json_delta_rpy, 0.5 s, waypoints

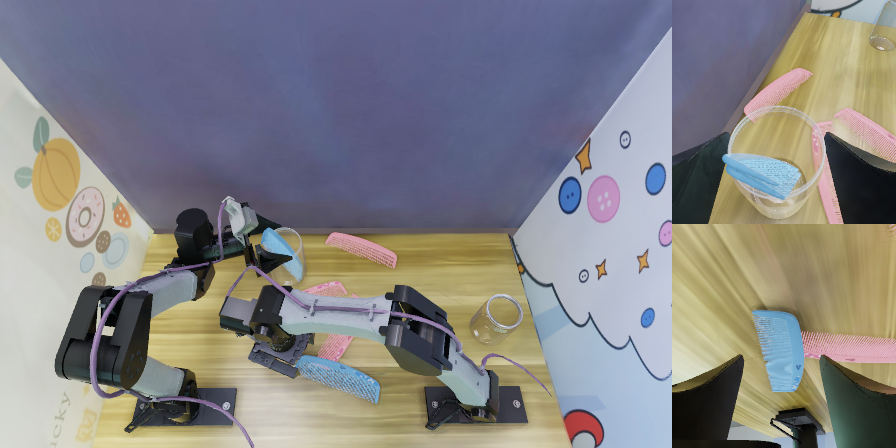R 93 65 60, 2 -1 -100, 92 -38 2, 68. L 322 112 163, 33 -94 -9, -94 -33 1, 85. Camera -143 2 951, 55 -1 -84, -1 -100 1

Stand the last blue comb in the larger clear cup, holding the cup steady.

{"right": {"position": {"x": 4.8, "y": 2.4, "z": -22.8}, "rotation": {"roll": -0.1, "pitch": 1.3, "yaw": 0.0}}, "left": {"position": {"x": 1.8, "y": 2.0, "z": -0.7}, "rotation": {"roll": 0.1, "pitch": 0.0, "yaw": 0.6}, "grip": 0.84}}
